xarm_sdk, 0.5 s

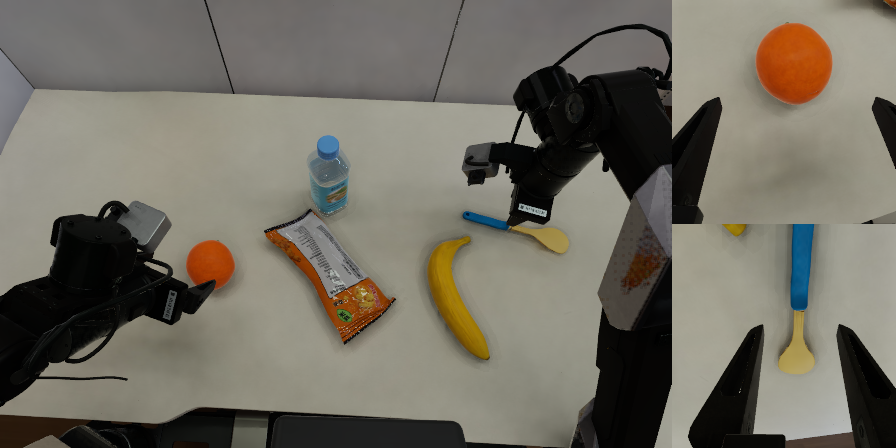R 377 -248 78, 4 1 -100, 96 -26 4, 47. L 234 229 122, 58 -21 -79, -35 -94 -1, 96. Camera 56 10 665, 43 2 -90, 5 -100 0
right.set_servo_cartesian([377.0, -248.4, 78.2, 177.8, -1.4, 74.9])
right.set_gripper_position(408)
left.set_servo_cartesian([234.5, 229.2, 122.5, -179.2, -37.7, -20.9])
left.set_gripper_position(840)

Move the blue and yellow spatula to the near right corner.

right.set_servo_cartesian([380.0, -250.6, 60.2, 178.2, -1.2, 74.8])
right.set_gripper_position(403)
left.set_servo_cartesian([234.4, 229.3, 122.6, -179.2, -37.7, -20.9])
left.set_gripper_position(848)
